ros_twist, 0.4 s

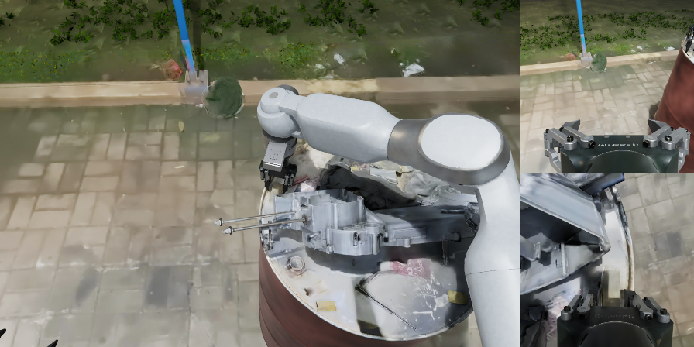R 595 -61 13, 0 1 -100, 44 90 1, 37. L 303 463 140, 74 -31 -59, -38 -93 2, 102. Camera 82 87 834, 57 -12 -81, -20 -98 0

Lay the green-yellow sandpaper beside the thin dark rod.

right_twist: {linear: {x: -0.001, y: 0.002, z: 0.000}, angular: {x: -0.02, y: 0.00, z: 0.00}}
right_gripper: {position: 0.000}
left_twist: {linear: {x: 0.000, y: 0.000, z: 0.000}, angular: {x: 0.00, y: 0.00, z: 0.00}}
left_gripper: {position: 0.102}
